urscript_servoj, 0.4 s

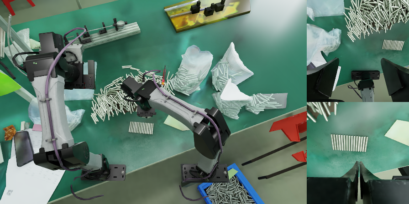R joints 50 101 87 -64 12 51, 233 32 133, 28 1 -96, -3 -100 -2, 2. L joints 11 86 110 -86 6 10, 280 274 310, 48 -1 -88, -1 -100 1, 87. Camera -105 -15 913, 46 2 -89, 1 -100 -2
servoj([0.8703, 1.7698, 1.5176, -1.1217, 0.2155, 0.8861]) # right
rq_move(250) # right
servoj([0.1981, 1.4923, 1.9138, -1.5037, 0.1063, 0.1808]) # left
rq_move(0) # left

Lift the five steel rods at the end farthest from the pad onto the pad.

servoj([0.9678, 1.9777, 1.4979, -0.9300, 0.2228, 1.0389]) # right
rq_move(255) # right
